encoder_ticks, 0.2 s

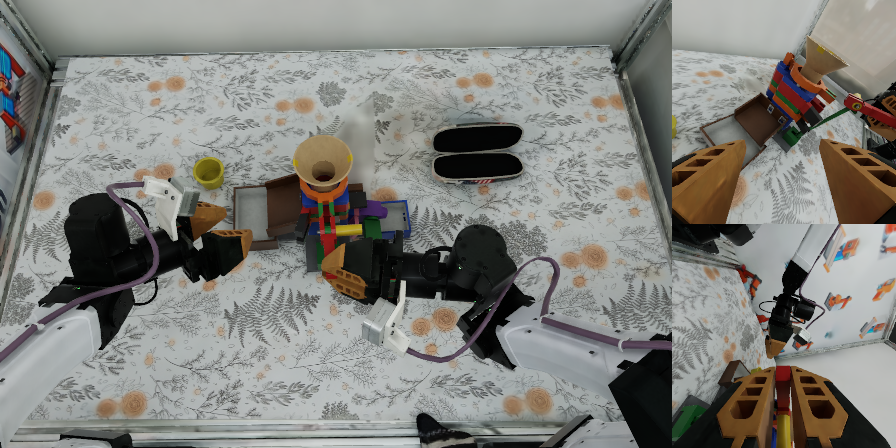R joints 34 87 29 57 -50 -78, 237 7 203, 11 99 -2, 24 0 97, 12. L joints -6 77 31 15 48 -2, 324 151 151, 51 -79 -33, -66 -61 43, 71. Camera 5 -2 845, 42 0 -91, -1 -100 -1
2434,3042,2377,2691,1482,1155,12,1985,2922,2400,2219,2594,2020,71

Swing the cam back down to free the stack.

2464,3047,2315,2771,1514,1102,0,1985,2922,2400,2219,2594,2020,72
